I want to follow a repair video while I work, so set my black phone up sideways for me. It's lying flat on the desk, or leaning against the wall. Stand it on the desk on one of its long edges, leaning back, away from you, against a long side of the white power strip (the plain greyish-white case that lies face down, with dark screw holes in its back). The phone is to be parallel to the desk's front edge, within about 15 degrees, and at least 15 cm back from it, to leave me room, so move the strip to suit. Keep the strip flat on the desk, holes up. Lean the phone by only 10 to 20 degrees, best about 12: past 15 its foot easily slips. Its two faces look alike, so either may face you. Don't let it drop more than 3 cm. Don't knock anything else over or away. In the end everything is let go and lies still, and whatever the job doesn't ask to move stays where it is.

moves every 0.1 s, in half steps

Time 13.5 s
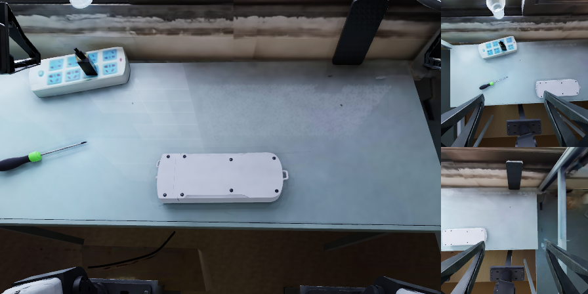C565 R571564308502589545600500497098 L432563312501589546600500498098

R502512515508500500500 L511510497500508500500
R501524532515500500500 L523520495497516501500
R500540552525500500500 L540530494499528504500
R501540570538500499500 L552530493501536503500
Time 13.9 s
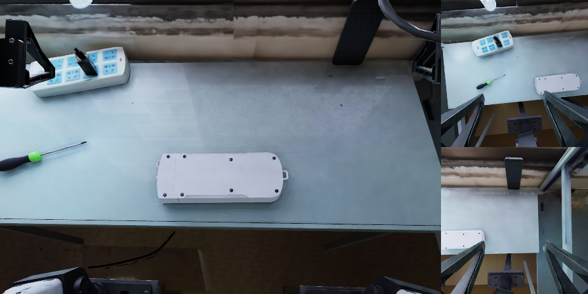C565 R571572311502588547600500497098 L435568310504591542600500491098

R502528574542502499500 L549524497505536504500
R500520586549500499500 L551524497506538502500
R499516596553500498500 L554526500506540502500
R497514589551500499500 L552526500506538500500
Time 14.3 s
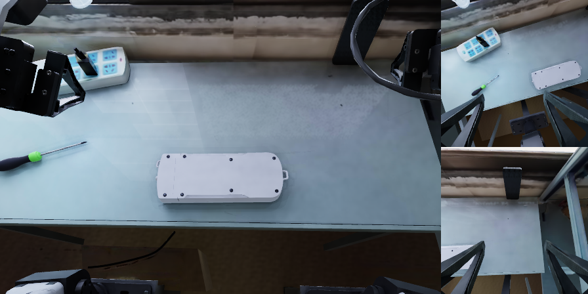C565 R572582320503581559600499496098 L443575308509592538596502472098

R498512592552500500500 L554526500506538500500
R499506596557500499500 L555526498506540500500
R497502589554500500500 L552524500506538500500
R497502591555500498500 L554526500506538500500
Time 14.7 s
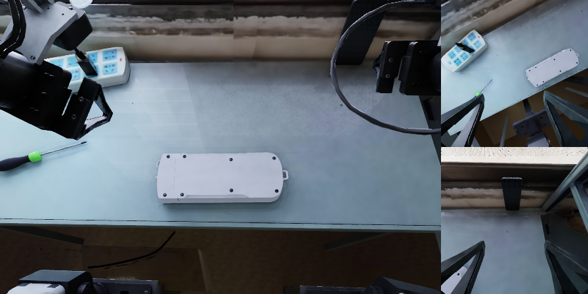C565 R572591330505569572600499495098 L450581307515593534589503455098

R499502598557500499500 L557528499506540500500
R498508592552498500500 L553526498505538497500
R499510590552500500500 L553526498505538497500
R498504592557498499500 L556526496505540497500
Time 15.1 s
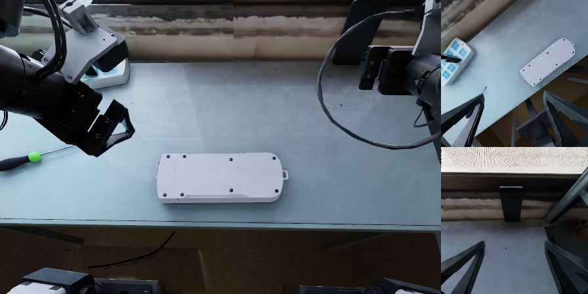C565 R573600341505556583600499494098 L458587305519593530579503439098

R496496587555498498500 L556526496505538497500
R498496587555500498500 L558530497503538499500
R496492587559500500500 L559532498503540499500
R496490580557500499500 L555534498501538498500
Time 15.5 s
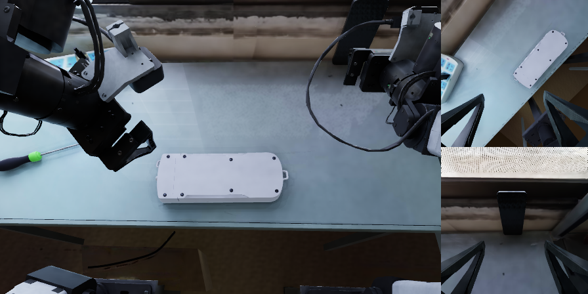C565 R573609352505542591600500494098 L466592304523594525566504425098

R497488568553500498500 L560542496499542497500
R499476563551500497500 L569546494499546497500
R499460544544500499500 L556534495499536497500
R497454529534500500500 L558536495499538497500
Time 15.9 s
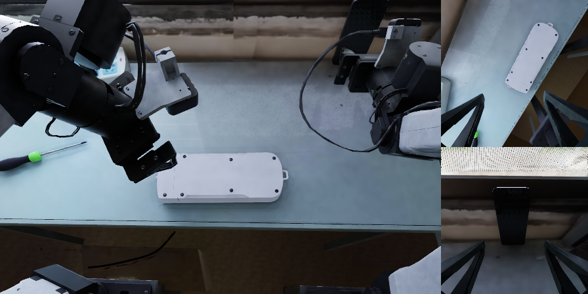C565 R573614359505529596600500495098 L474599302526595518550503413098

R497444518527500500500 L563538494499542497500
R496452513521500500500 L552532493499534496500
R494464511515500500500 L557540491497538497500
R495470509513500500500 L557538491499540496500
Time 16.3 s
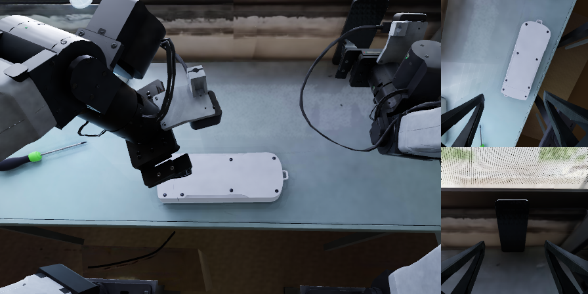C565 R573610361505522597600500495098 L481605301527595512533502406098

R496476507510500501500 L552534493499536497500
R498482506506500500500 L549534490497534497500
R501490504 L542526492497528495500
R501496503 L543526490497528495500
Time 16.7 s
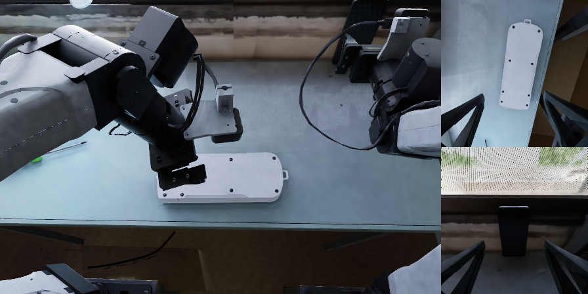C565 R573608362505519598600501495098 L488610300527596506518501402098

L539522489497526495500
L533520489497522497500
L526516489495518496500
L524514491495516496500
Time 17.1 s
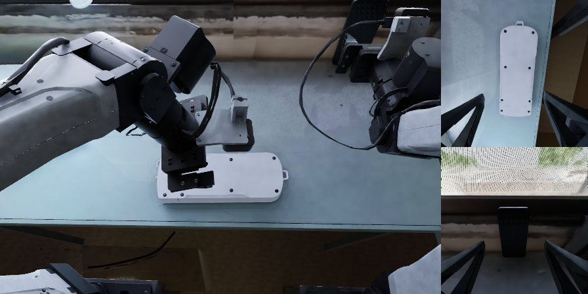C565 R573608362505519598600500495098 L491613299527596503508501400098

L523512493495514494500
L525510493497514495500
L528510492497514495500
L523508493497512495500
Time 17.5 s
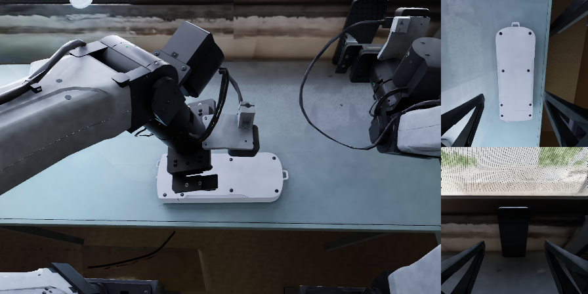C565 R573608362505519598600500495098 L494615299527596501503501400098

L516504495495508494500
L512500495495506494500
L510498495495504494500
L510498495495504494500
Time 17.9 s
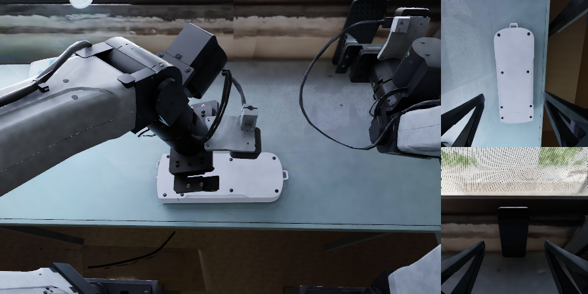C565 R573608362505519598600500495098 L494616299527596501501500400098

L509498497497504495500
L509498497
L507498498
L504496499
